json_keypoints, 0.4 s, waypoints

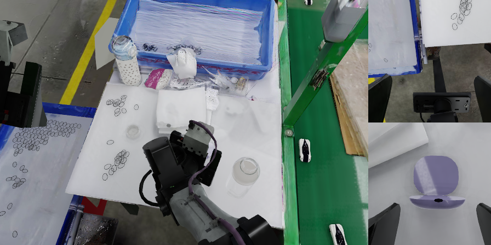R 377 -44 46, 82 -23 -51, -25 -97 3, 81. L 269 274 320, 47 -1 -88, 0 -100 1, 87. Camera 91 -73 728, 49 12 -87, 23 -97 0
{"right": {"points": [278.2, -15.6, 108.2, 390.0, 5.1, 44.7, 364.4, -92.5, 48.2]}, "left": {"points": [213.0, 275.7, 425.6, 269.2, 220.7, 320.3, 269.1, 327.7, 318.8]}}

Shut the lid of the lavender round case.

{"right": {"points": [293.4, -17.3, 99.2, 405.9, 1.6, 37.0, 378.6, -94.2, 38.3]}}
